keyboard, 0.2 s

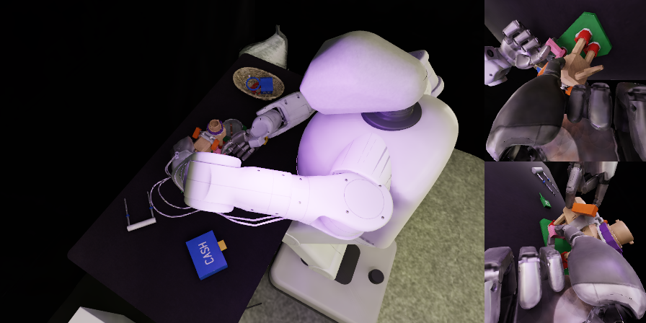R -75 989 619, -83 13 -55, -12 -99 -5, 8, tips -41 -87 194, -42 -102 195, -25 -77 96, -5 -81 91, 14 -87 80. L -159 949 605, 29 87 41, -81 -1 59, 55, tips -48 64 200, -48 131 199, -22 72 103, -2 75 100, 16 82 87. Camera 1045, 0 86 51, 100 0 0

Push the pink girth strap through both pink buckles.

R> a1 x8 L> x16
